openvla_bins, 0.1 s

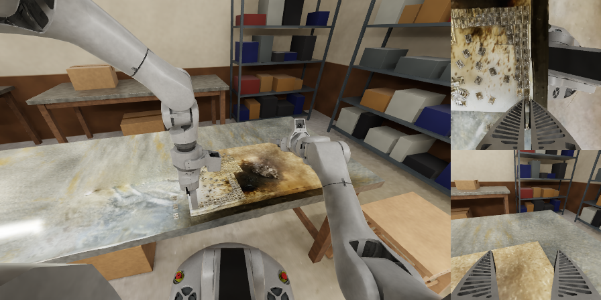R 276 -49 868, 2 -14 99, 100 -1 -2, 119. L -106 190 629, 0 84 54, 25 53 -81, 9. Base. Camera 547, 0 -84 -55

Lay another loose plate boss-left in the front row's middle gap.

128 128 128 128 128 128 253 128 128 128 128 128 128 50 128 128 128
